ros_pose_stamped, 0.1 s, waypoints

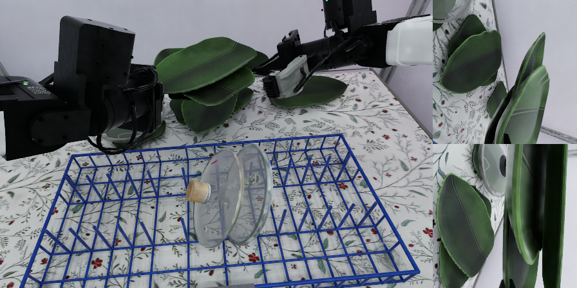R 530 -116 181, 38 83 -41, 27 33 91, 2. L 446 81 202, 85 -27 -46, 44 -13 89, 3. Camera 37 -11 486, 69 -1 -73, -6 -100 -3
right_pose: {position: {x: 0.5300, y: -0.1155, z: 0.1810}, orientation: {x: 0.223, y: 0.810, z: 0.534, w: 0.090}}
right_gripper: {position: 0.0021}
left_pose: {position: {x: 0.4463, y: 0.0813, z: 0.2017}, orientation: {x: 0.686, y: 0.508, z: 0.303, w: 0.423}}
left_gripper: {position: 0.0028}

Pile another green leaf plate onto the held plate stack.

right_pose: {position: {x: 0.5301, y: -0.1152, z: 0.1818}, orientation: {x: 0.218, y: 0.810, z: 0.538, w: 0.089}}
right_gripper: {position: 0.0000}
left_pose: {position: {x: 0.4466, y: 0.0853, z: 0.1997}, orientation: {x: 0.690, y: 0.505, z: 0.307, w: 0.418}}
left_gripper: {position: 0.0415}
